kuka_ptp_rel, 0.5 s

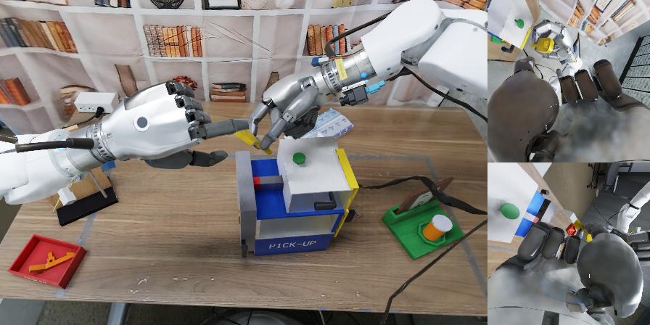R joints 31 -46 -79 -95 48 -21 59, 459 40 397, -76 42 -49, -64 -44 63, 5, tips -48 -149 232, -47 -162 232, -21 -135 138, -1 -137 134, 13 -143 127. L joints 48 69 0 -116 50 -46 36, 427 89 450, 55 -66 -52, 15 -54 83, 50, tips -70 136 220, -69 196 220, -33 154 123, -15 157 118, 1 164 112. Camera 107 65 789, 63 0 -78, 0 -100 0

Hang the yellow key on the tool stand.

R: PTP_REL {A1 -7.37, A2 -6.09, A3 4.41, A4 -2.29, A5 -2.89, A6 23.64, A7 -3.66}
R: GRIP(0.0)
L: PTP_REL {A1 4.35, A2 -5.91, A3 2.60, A4 1.93, A5 -13.31, A6 -0.43, A7 -1.19}
L: GRIP(51.5)
